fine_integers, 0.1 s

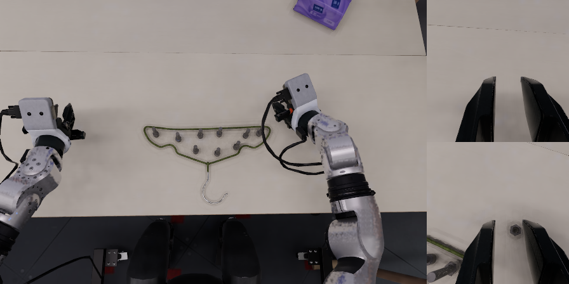R 443 -118 56, 59 41 -69, 56 -83 -2, 24. L 339 334 93, 85 21 -49, 24 -97 0, 22. Camera 151 24 719, 26 -1 -97, 15 -99 5
44273,-11780,5551,-25742,-7722,-10858,2429,33881,33371,9330,-25870,-3241,-15237,2230

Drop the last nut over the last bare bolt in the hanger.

44566,-12449,5082,-25875,-7733,-10946,2492,33886,33383,9342,-25862,-3231,-15239,2244
